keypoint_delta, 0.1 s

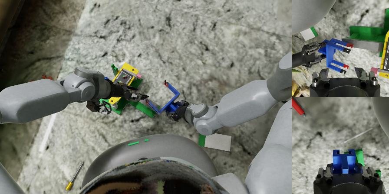R 112 1144 232, -33 89 32, -71 -1 -70, 52. L -18 1012 267, 65 75 13, -67 49 56, 66. Camera 1261, 0 97 24, 100 0 0

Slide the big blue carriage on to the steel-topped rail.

R486504492461499468523500522 L500500500503498498497502503
